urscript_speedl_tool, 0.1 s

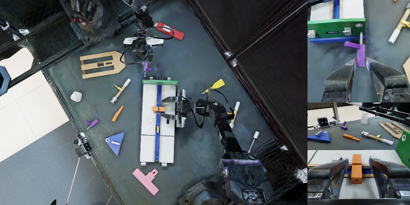R 21 802 53, -95 30 5, 5 -1 100, 39. L -34 783 238, 3 74 -67, -100 8 4, 13. Camera 863, 0 100 9, 100 0 0

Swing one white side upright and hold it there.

speedl(in_tool([-0.010, 0.000, 0.015, 0.00, 0.00, 0.00]), a=5) # right
rq_move(106) # right
speedl(in_tool([0.000, 0.000, 0.000, 0.00, 0.00, 0.00]), a=5) # left
rq_move(255) # left
